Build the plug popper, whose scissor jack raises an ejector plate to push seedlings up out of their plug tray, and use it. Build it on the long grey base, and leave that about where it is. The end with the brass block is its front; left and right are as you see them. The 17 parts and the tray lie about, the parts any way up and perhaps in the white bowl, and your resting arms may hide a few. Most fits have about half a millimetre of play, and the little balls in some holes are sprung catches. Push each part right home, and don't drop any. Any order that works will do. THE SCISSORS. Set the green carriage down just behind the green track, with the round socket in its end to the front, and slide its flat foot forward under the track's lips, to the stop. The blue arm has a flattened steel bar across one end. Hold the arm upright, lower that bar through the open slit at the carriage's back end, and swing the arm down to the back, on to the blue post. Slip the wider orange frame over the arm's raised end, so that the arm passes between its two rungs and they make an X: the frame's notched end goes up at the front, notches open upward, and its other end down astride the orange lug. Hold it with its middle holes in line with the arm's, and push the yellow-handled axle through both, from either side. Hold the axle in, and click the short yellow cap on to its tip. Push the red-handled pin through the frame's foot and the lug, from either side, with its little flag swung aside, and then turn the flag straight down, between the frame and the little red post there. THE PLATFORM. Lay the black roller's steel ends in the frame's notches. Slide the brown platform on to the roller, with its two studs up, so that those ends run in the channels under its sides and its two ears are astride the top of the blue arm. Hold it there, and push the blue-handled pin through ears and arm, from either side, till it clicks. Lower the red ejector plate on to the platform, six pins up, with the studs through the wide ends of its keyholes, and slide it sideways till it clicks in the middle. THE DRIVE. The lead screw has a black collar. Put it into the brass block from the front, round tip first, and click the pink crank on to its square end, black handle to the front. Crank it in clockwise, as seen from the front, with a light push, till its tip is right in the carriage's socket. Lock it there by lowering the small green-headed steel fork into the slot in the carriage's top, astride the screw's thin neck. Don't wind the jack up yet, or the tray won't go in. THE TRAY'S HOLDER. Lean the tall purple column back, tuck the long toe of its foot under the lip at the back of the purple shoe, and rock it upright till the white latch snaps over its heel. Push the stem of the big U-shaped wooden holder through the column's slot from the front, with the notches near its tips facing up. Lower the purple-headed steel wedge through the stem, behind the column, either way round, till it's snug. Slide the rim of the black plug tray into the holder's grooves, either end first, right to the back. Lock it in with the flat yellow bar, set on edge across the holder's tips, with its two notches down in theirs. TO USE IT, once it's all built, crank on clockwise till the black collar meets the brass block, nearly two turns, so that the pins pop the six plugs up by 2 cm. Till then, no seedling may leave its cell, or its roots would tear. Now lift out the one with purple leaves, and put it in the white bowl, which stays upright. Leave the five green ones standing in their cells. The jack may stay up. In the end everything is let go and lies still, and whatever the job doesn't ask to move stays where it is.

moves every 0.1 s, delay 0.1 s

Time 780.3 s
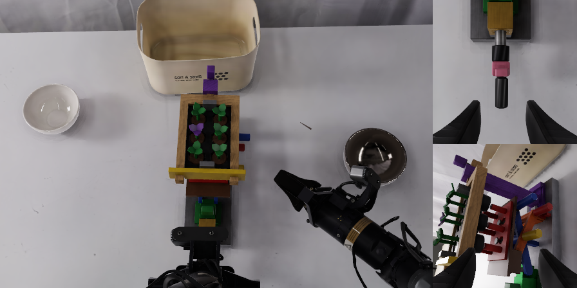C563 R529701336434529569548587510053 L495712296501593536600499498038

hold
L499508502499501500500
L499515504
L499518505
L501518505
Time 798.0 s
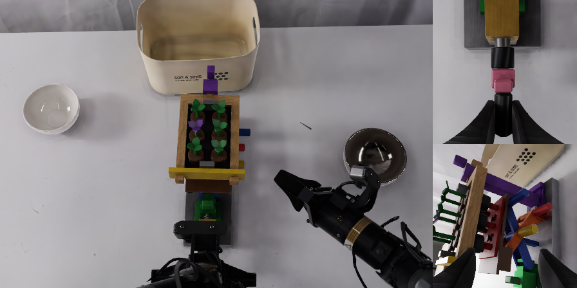C563 R529701336434529569548587510053 L494723302501594535600501497013

L506501501
L505500501
L505500501
L505501501
L505501501
L505500501
L505500501
L505501501
L505500502
L505500501
L508502501
L511504501
L513505501
L513507501
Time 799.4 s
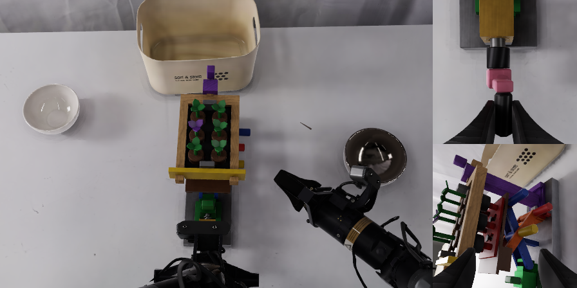C563 R529701336434529569548587510053 L496724302501594535600500497013

L511509501
L510510501
L509511501
L508512501
L506513501
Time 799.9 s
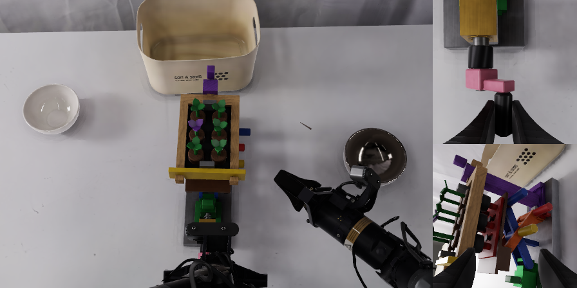C563 R529701336434529569548587510053 L499726302502594535600499497013

L505514501
L503514501
L501514501
L499514501
L498514501
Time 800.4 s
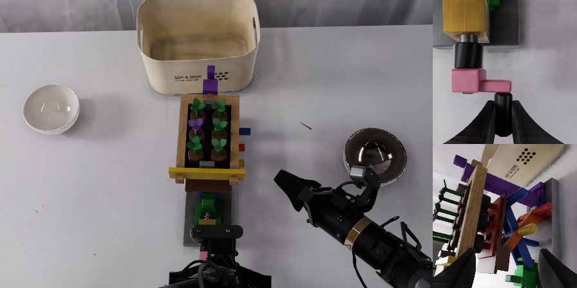C563 R529701336434529569548587510053 L501730302502594535600499497013

L498511501
L497511501
L496512501
L496512501
L496510500
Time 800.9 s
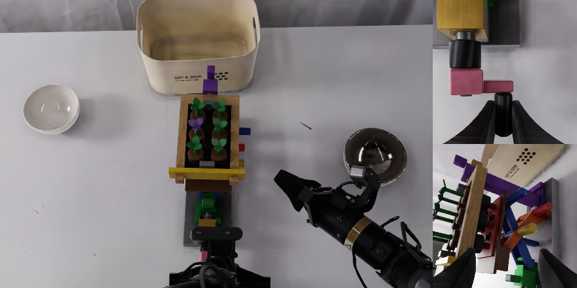C563 R529701336434529569548587510053 L501732302503594535600499496013

L497508500
L497507500
L497506500
L497506500
L497506500
L497506500
L497506500
